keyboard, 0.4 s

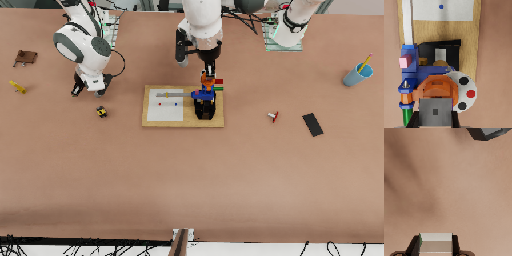R -529 853 469, -63 78 -7, -17 -23 -96, 38. L 71 643 431, 15 99 2, 0 -2 100, 38. Camera 936, 0 95 32, 100 0 0

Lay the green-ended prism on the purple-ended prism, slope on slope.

R> r14 s5 k9 e13 x37 L> x38
